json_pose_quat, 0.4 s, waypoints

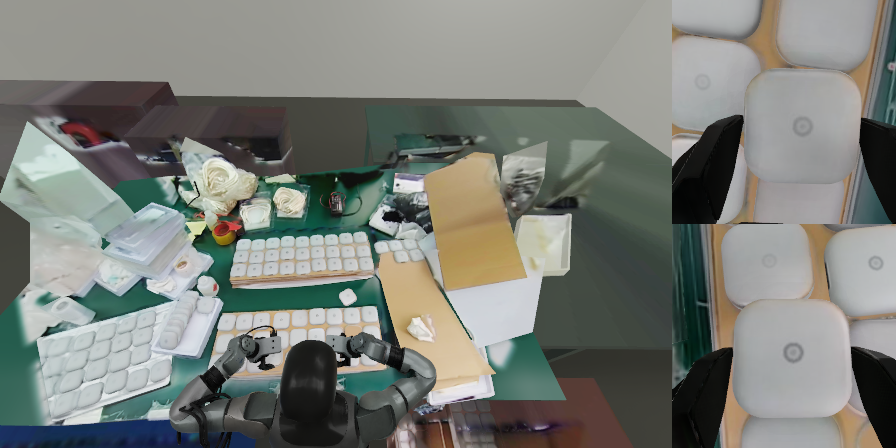R 191 -28 49, -1 60 -80, 100 -2 -2, 64. L 170 184 51, 7 -41 -91, -98 -20 2, 64. Camera -48 -43 1029, 65 3 -76, 5 -100 1
{"right": {"position": [0.191, -0.028, 0.049], "rotation": [0.230, -0.680, -0.661, -0.218], "gripper": 0.064}, "left": {"position": [0.170, 0.184, 0.051], "rotation": [0.144, 0.759, -0.615, 0.160], "gripper": 0.064}}

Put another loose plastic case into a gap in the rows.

{"right": {"position": [0.184, -0.028, 0.051], "rotation": [0.241, -0.640, -0.697, -0.215], "gripper": 0.053}, "left": {"position": [0.162, 0.183, 0.052], "rotation": [0.148, 0.727, -0.652, 0.157], "gripper": 0.053}}
